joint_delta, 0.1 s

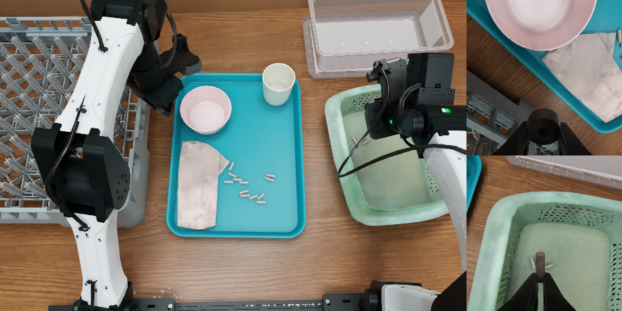R joints -2 82 64 -40 -2 -16, 364 -264 171, 53 1 -85, 19 -98 11, 4. L joints -10 128 125 -94 7 35, 392 158 158, -13 -10 -99, -70 -70 16, 21. Camera 9 19 868, 36 1 -93, -2 -100 -1

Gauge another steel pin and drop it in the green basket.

R514546495485524482511 L500500500500500500479
